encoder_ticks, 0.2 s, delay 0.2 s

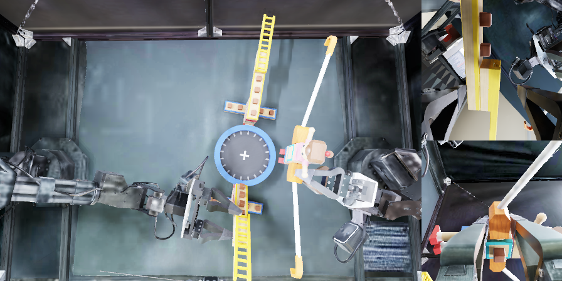R joints 34 -50 61 -103 50 17, -5 -166 329, 23 97 3, -2 -3 100, 21. L joints -9 8 38 5 -46 -148, -111 -51 229, -24 -97 -1, 78 -20 59, 61. Camera 0 -7 853, 11 1 -99, 0 -100 -1
2436,1483,2739,871,2613,2240,21,1941,2138,2484,2109,1521,365,61

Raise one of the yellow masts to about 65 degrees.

2437,1494,2742,866,2617,2249,0,1981,2135,2472,2164,1533,244,61
